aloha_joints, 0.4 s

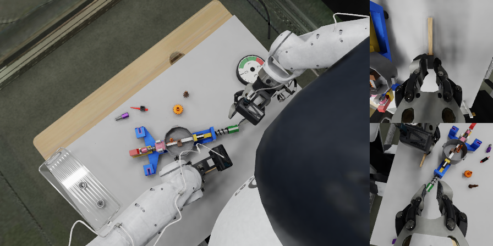R joints -36 -28 -7 -93 -74 -37 -16, 242 -150 118, -13 76 -64, 98 18 1, 27. L joints 42 -66 13 -90 61 -15 -46, 187 32 17, -5 -24 -97, -98 20 0, 14. Camera 189 84 1082, 14 -12 -98, -63 -78 0
[0.734, -1.145, 0.229, -1.573, 1.068, -0.267, -0.801, 0.12, -0.626, -0.485, -0.120, -1.622, -1.298, -0.653, -0.281, 0.22]

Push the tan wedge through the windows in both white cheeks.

[0.716, -1.051, 0.161, -1.759, 0.967, -0.149, -0.945, 0.00, -0.725, -0.462, -0.086, -1.663, -1.082, -0.430, -0.211, 0.22]
